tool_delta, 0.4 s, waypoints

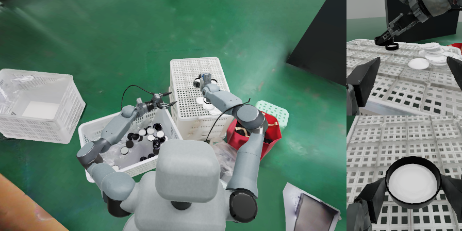R 207 1062 978, -10 59 80, 99 0 13, 63. L 27 1026 806, 90 -1 43, 43 0 -90, 78. Camera 1496, 2 84 54, 100 -2 0

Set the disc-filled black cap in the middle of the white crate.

R485535560495500505490 L500500500500500500499
